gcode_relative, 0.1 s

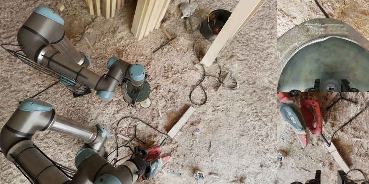R 377 -344 438, 49 -2 -87, 3 100 -1, 30. L 439 48 230, -1 0 -100, 68 73 0, 36. Camera 370 -195 1172, 7 22 -97, 95 -30 0

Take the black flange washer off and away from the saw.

T1 G91 G1 X0.0 Y0.0 Z0.0 A0.0 B0.0 C0.0 S29.6
T2 G91 G1 X0.0 Y5.2 Z2.4 A0.0 B0.0 C1.0 S24.9
